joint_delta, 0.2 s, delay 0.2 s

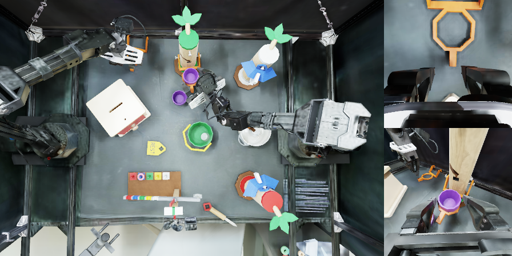R joints -13 22 35 57 -49 -29, 237 -24 82, 77 55 -33, 58 -81 1, 68. L joints 48 12 19 4 55 -34, 287 218 54, 7 0 -100, -19 -98 -2, 36. Camera 2 -3 852, 6 -3 -100, 0 -100 3

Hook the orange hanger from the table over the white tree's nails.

R512482518515494494502 L459445576573404420501
